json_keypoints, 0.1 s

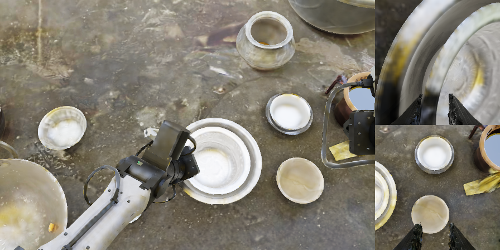R 273 -274 307, 49 0 -87, -1 -100 -1, 26. L 294 21 74, 33 -38 -86, 20 -87 45, 22. Camera 57 34 825, 42 -2 -91, -5 -100 0
{"right": {"points": [214.6, -274.3, 411.9, 273.5, -251.5, 307.3, 273.0, -297.2, 307.1]}, "left": {"points": [253.6, 66.6, 178.2, 297.7, 3.2, 83.9, 289.5, 39.8, 64.8]}}

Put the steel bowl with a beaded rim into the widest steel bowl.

{"right": {"points": [214.5, -274.3, 411.8, 273.5, -251.3, 307.3, 273.0, -297.3, 307.1]}, "left": {"points": [240.4, 77.9, 192.9, 289.7, 12.7, 102.5, 281.8, 48.6, 82.1]}}
